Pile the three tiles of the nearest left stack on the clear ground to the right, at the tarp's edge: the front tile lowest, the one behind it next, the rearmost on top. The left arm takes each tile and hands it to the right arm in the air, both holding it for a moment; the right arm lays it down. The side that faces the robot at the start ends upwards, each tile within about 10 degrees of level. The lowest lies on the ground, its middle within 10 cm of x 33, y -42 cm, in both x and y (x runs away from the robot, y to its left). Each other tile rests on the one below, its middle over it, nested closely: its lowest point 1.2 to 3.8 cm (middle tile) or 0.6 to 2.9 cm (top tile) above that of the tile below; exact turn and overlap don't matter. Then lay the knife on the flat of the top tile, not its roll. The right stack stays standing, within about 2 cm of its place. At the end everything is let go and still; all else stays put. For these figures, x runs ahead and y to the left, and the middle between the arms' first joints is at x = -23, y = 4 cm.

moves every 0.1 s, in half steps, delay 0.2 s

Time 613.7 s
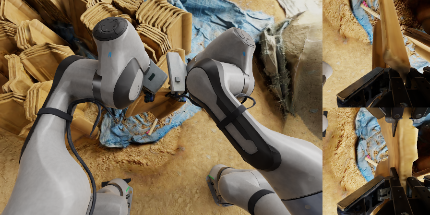C572 R508653312451587493488501599009e584589205 L494646311517598503488499599010e444588196

R507460509 L496510501
R507462509 L496510501
R507462509 L498508502
R507462509 L498506502
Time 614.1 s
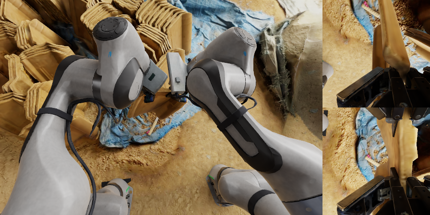C572 R508653312451587493487501599009e584589204 L494646311517598502488500599010e444588196

R505464509 L498506502
R501468510 L496506501
R499474510 L494510501
R497478508 L492514499
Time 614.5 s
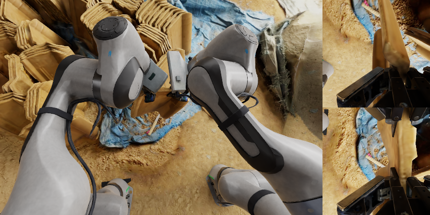C572 R509651312453588493488502599009e583589204 L494646311518598503488500599010e444588196

R495482505 L490516499
R495486505 L488518499
R493488505 L488518499
R493490505 L488518499
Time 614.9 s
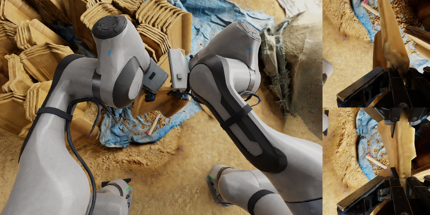C572 R510650312452588493488502599009e584589205 L495645312518598503488499599010e444588196

R493490505 L488518497
R496492503 L490520497
R496494503 L490520497
R496496503 L490522497
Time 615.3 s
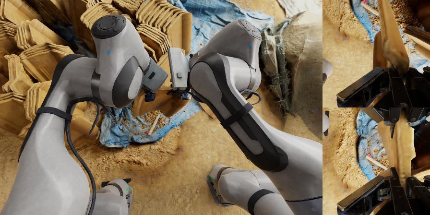C572 R509649313452587492488502599009e584589205 L494645312519598503487499599010e444588196

R496496501 L491522495
R496498501 L491522495
R496498501 L491522495
R496498501 L491522495
R496498501 L491522495
R496498501 L491524495
R496500501 L491524495
R496500501 L491524495
R496500501 L491524495
L491524495
L491524493
L491524493498500504539
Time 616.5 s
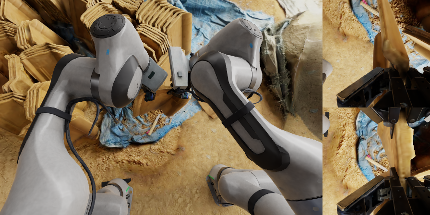C572 R509648313451587493488502599009e584589206 L494644312519598504487499599010e444588196

L493524493498502504539
L493524493498502504539
R499508494 L496516498500500504526
R498518488 L500506502502500502512
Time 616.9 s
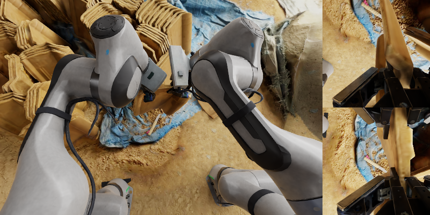C572 R509647314450587494488500599009e584589206 L493646311518598502488500599029e444588196

R498524484494498497491 L503498504
R498524482495498495491 L505494505
R498522484495498495491 L505494505
R498516486 L505494505
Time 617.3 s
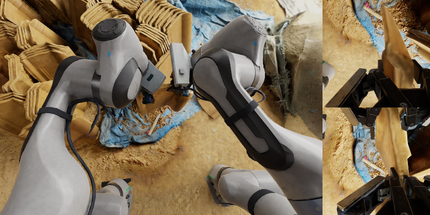C572 R509646315450586494488500599009e584589206 L492648311517599501488501599048e444588196

R501510490 L503494504
R503504494 L501496504
R504498499 L500496502
R506498501 L498488502
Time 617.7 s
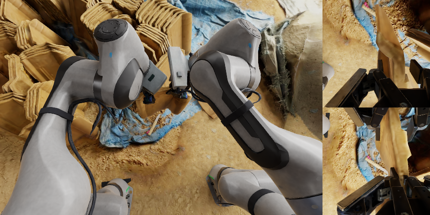C572 R508649313451587492487502599009e584589206 L493648311517599502488500599048e444588196

R506498501 L498482500
R506498501 L496464500
R506498501 L492448497
R512498501500498498491 L475434491496496500509
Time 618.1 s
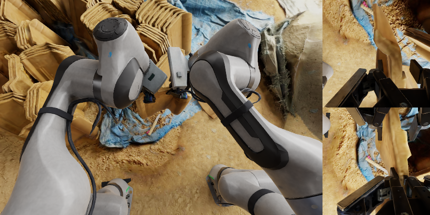C572 R508649313451587492487502599009e584589206 L494646312517598503489499599048e444588196

R520498502500496498491 L458428485494494499509
R541500507500486496491 L422442478492492497507
R561500514502476496491 L394458475493490495500
R590500521503462494491 L357488466491488493500
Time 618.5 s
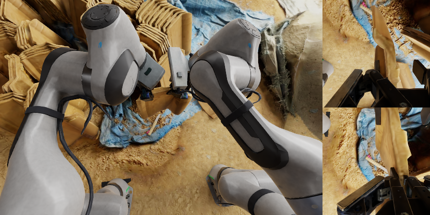C572 R510649313452587491486502599009e584589207 L490637312518598504487499599057e443588195

R609500532503452492491 L334510459491486491500
R634504543501440490491 L321530451489486489500
R649506553501432490491 L317542445489486489500
R659510562499426490491 L320546443491486489494
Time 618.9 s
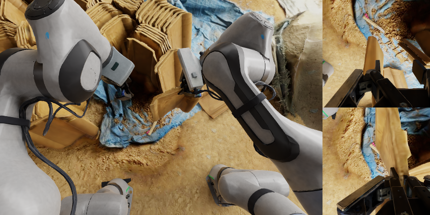C572 R523650313457589486470501595009e585589209 L470634310520598503480501598056e442588192

R663510567499424490491 L324546444491486489494
R662510573501422490491 L328544444492486487493
R658510576501420488491 L329542446492486487500
R653508580503420490491 L329542448492486487500
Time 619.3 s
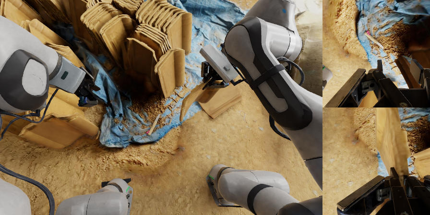C572 R552651322472592474437502578009e587587221 L437640304525597502470506595050e440589186

R651506583505422491491 L331542451490486487500
R650504589505422493491 L330542454490486487500
R652504592507422493491 L329544462488488486500
R653504594507422491491 L327544468488488486494
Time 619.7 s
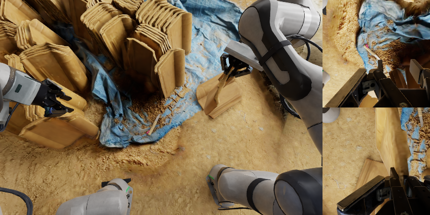C572 R576653333486595472414503551009e589588234 L409644296530595503462509592048e437589187

R653506596507422491491 L322540474486488486494
R653506598507422491491 L323538480485488488493
R652508604507420491491 L325540482485488488500
R650512606509420491491 L342546486487492490500
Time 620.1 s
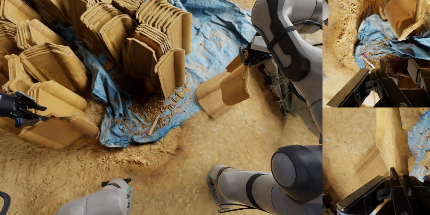C572 R600653346499597475402504519009e591590245 L383650290535594504454513588042e433588194

R648514605509422489491 L358550488487494488500
R635522598509428489491 L390556494491496489500
R624528590507432489491 L413560499493498489500
R597540577505438491491 L439556504495500491500
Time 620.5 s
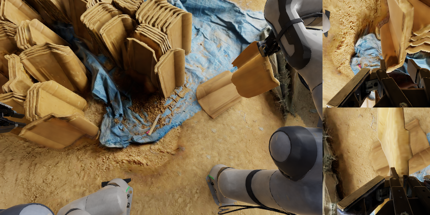C572 R623655359509598483401507486009e594593253 L360658285536593501450518585041e426588207

R579548564505444491491 L457552507497500492500
R552554549503454492491 L472538513501500494500
R534556536501462492491 L480528516503500494500
R518554520499470492491 L488516517505500495500
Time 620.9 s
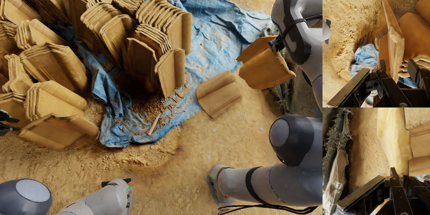C572 R637661368514599490407509465009e597596259 L351666283538593498450522584041e422589215

R507550511499474492491 L492508515505500495500
R501540504499478494491 L494506515
R500530502499480494491 L496504518
R500518502499480494491 L496506518
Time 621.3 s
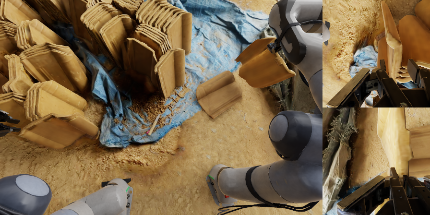C572 R639667370515599491409510460009e598597261 L350667283538593499450522584041e421590216

R500512502501482494491 L498506518
R500508502501482494491 L496508514
R500506502501482494491 L497506508
R500506500499482494491 L498502504
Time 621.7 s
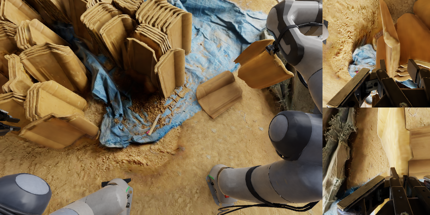C572 R639669370515599491409510459009e598597261 L350667284539592501450521584041e421590217

R500506500499484494491
R498506498499486494491 L504496499
R494502497500490496491 L506494497
R492500497500494498491 L507496495
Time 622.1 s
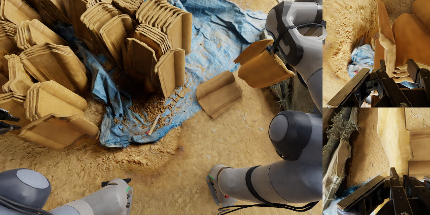C572 R640670371517598492412511454009e598597260 L349668285539592500450521584041e420591219

R493496495 L506496497
R497494496 L504498497
R500494496 L504498499
R504498499 L504498499
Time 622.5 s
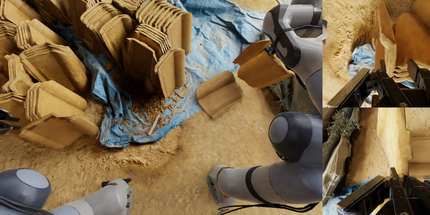C572 R638670371518598492413512452009e597596260 L349668285540592500451521584041e420591219

L504498499
R504504502
R502504502
R504502502
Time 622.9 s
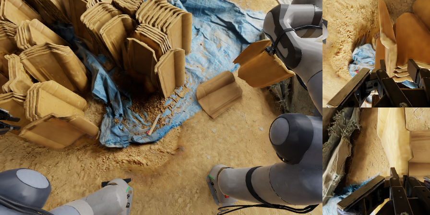C572 R638670370518598493413512452009e597596259 L349668285540592500451522584041e420591219

R504502502
R504502502
R506506499
R509510493500504500491
R514520482500506500491
R520530470500508502491
R523536461500510502491 L502504500
R524538451500512502491 L502504500
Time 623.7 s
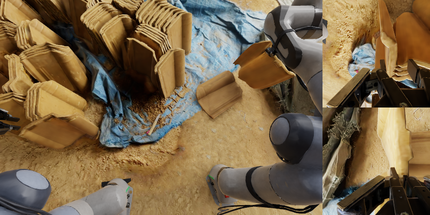C572 R640672369518598491413512453009e598596259 L350667285540592500451521584041e420590219

R518534452502512502491
R511528457502510502491
R500520468504508502491
R493516479504508500491
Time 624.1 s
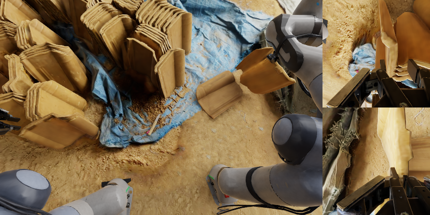C572 R645678364517598490411511455009e598595257 L350667285540592500451521584041e420590219

R484512486504506499491
R479510487506506497491
R466508482509506491491
R453510474510506487491
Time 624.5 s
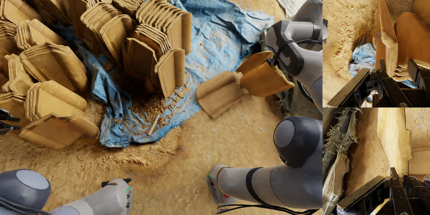C572 R645681361517598490411511456009e598594255 L350668285540592500451522584041e420590219

R432514465515504480491
R416518461519502474491
R400526459528502471491
R391532456532500470491
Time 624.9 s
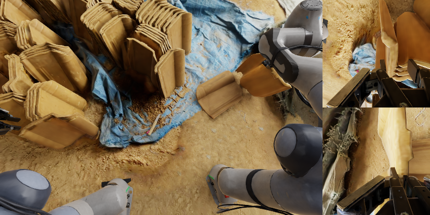C572 R639682359525597495412521458009e595591248 L350668285540592500451521584041e420590219

R388538458536498470491
R388542458536496470491
R392546460536496470491
R396550465536494470491
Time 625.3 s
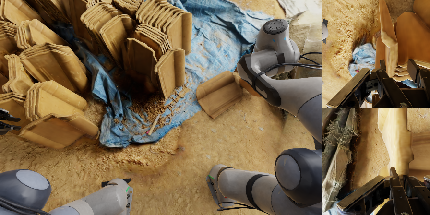C572 R624686356541591510418542461009e591588238 L350668285540592500451521584041e420590219

R400554465536494470491
R404558466534494470491
R410562460532496468491
R414566463530496468491
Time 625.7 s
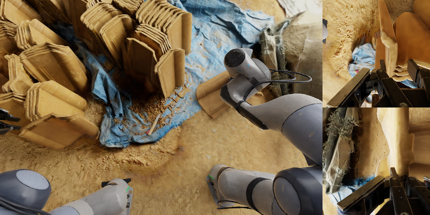C572 R609694352556579526429562467009e587588232 L350668285540592500451521584041e420590219

R422572462527498465491
R426576462523500463491
R430584463521500460491
R432590463520500456491
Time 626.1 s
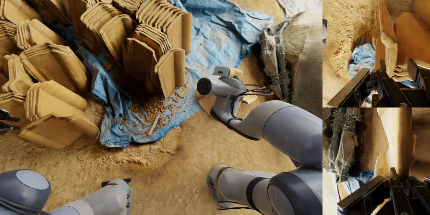C572 R598704347567564538440577477009e584589237 L350668285540592500451521584041e420590219

R444588465517498458491
R454582468515498460491
R469566474508500469516
R482556480503500478516
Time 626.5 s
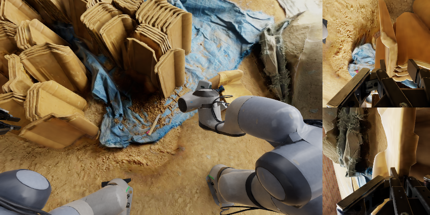C572 R591715344576548543453587486009e581592249 L350668285540592500451521584041e420590219

R486552480493498491531
R491554477490500503523
R492564471484502514515
R488578466481502524506
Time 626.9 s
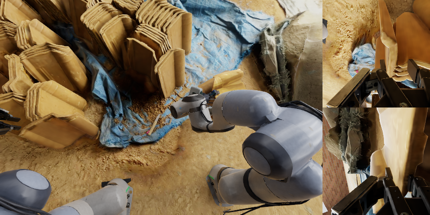C572 R586723344579541545459591488033e577597260 L350668285540592500451521584041e420590219

R491586461476502531500
R495588457472504533500
R502580454472504529500
R506570452473504525500
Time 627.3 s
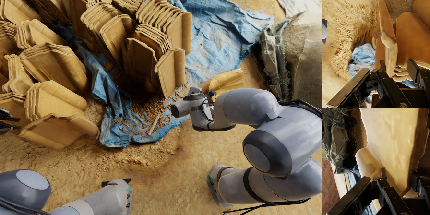C572 R582731344571555545447583482040e579597261 L350668285540592500451521584041e420590219

R508564449475506521500
R509564447475506519500
R509560447478506511500
R507560444481506506500
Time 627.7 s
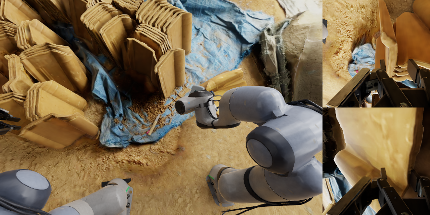C572 R580737344562566541437574476040e581597262 L350668285540592500451521584041e420590219

R505556442484506502500
R505554442484506500500
R503548444486506498500
R501542444486508498500
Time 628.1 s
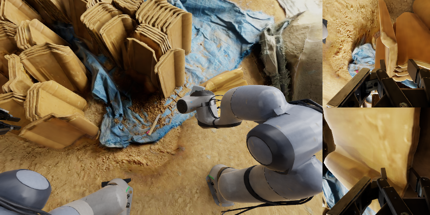C572 R579740343560569540435571474040e582598263 L350668285540592500451521584041e420590219

R497540443488508499500
R495538441488508499500
R494534439488508499500
R492530438488508499500
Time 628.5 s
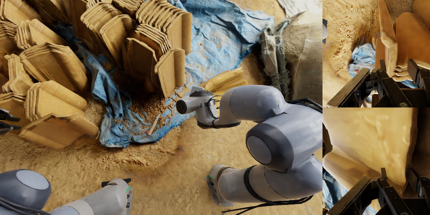C572 R578740343560570540435571474040e581598263 L350668285540592500451521584041e420590219

R482512433488508499500
R477492429488508499500
R476450431488508497500
R482412431488506497500
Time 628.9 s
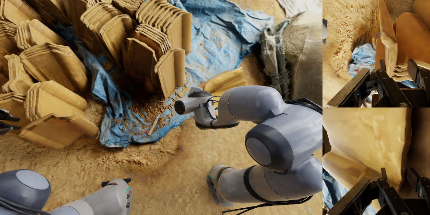C572 R575739341560570539434571474040e580597260 L350668285540592500451521584041e420590219

R492384433488504497500
R503368432490502497500
R513396431490502497500
R517430430490504497500
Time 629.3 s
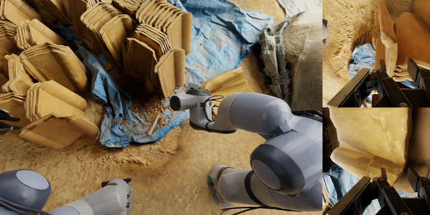C572 R569721341560571538434570474040e580592248 L350668285540592500451521584041e420590219

R521482432488504497500
R518520436486506496500
R518544440484506498500
R513552443482506498500
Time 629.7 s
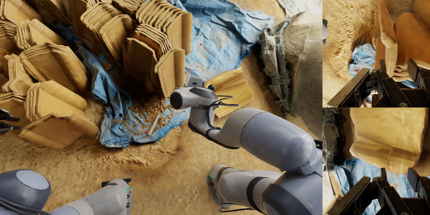C572 R570706339560568541435572476040e580588233 L350668285540592500451521584041e420590219

R513550447484506500500
R510548449484506500500
R507542459486504500500
R503530472490502499500
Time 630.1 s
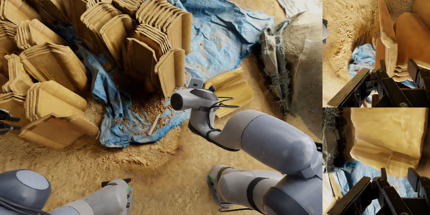C572 R571708336561569538435571475040e580588232 L350668285540592500451521584041e420590219

R500518488
R498508500
R498502504
R497498506
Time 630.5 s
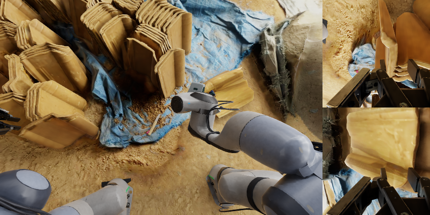C572 R572713331562571534435570472040e580588232 L350668285540592500451521584041e420590219

R497496508
R497496508
R497496508
R499498506
R500500504
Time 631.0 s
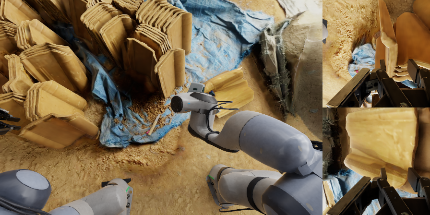C572 R571713331562571534435570472040e580588233 L350668285540592500451521584041e420590219

hold
hold
hold
hold
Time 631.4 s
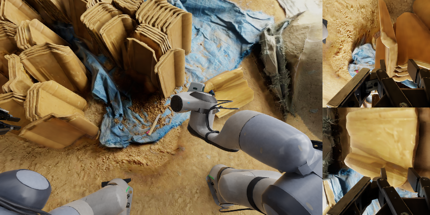C572 R571712332562571534435570472040e580588233 L350668285540592500451521584041e420590219

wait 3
L502504498
L502510496
L507524493
L509538491500500502500
L513546490
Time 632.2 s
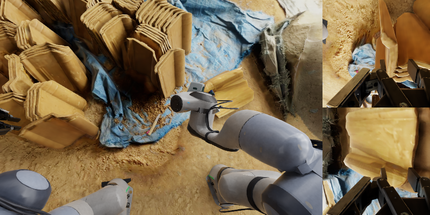C572 R571713332562571534435570472040e580588233 L350669285540592500450521584041e420590218

L516548488
L516544488
L515540490
L516532488504500502500
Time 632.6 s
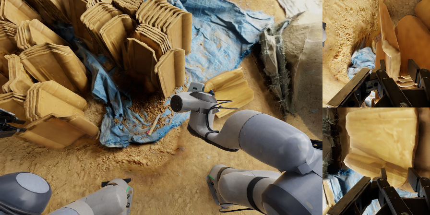C572 R571713332562571534435570472040e580588233 L351676283539592500450522584041e421590217

L518526488506500503500
L522520485510500503500
L526516483512500503500
L527512481511502505500
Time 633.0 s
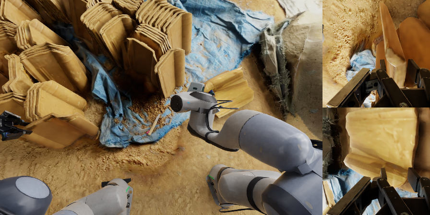C572 R571713332562571534435570472040e580588233 L353681282538593501450520584041e422589214

L527510481511502505500
L522506485510502503500
L518504488508500501500
L511502489
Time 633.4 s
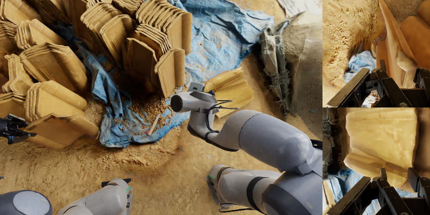C572 R571713332562571534435570472040e580588233 L356683280535593505449514585041e425588208

L505500493
L500500496502502500460
L499498496502502500460
L499498496500502500461
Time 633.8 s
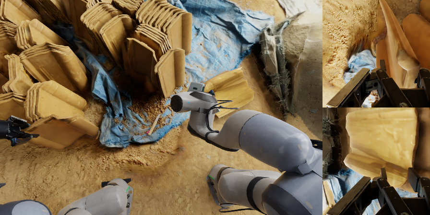C572 R571713332562571534435570472040e580588233 L358684279536593507449513585039e426588205

L500498496500502500478
L500500496500502500490
L500500496500502500490
L500500496500502500490
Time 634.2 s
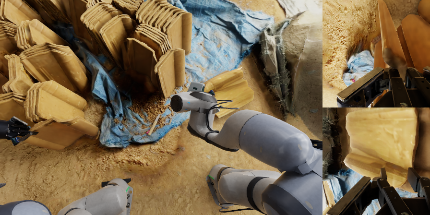C572 R571713332562571534435570472040e580588233 L358684279535593507449512585010e426588204

L500500496
L500500496
L500500496
L500500496
L500500496
L500500496
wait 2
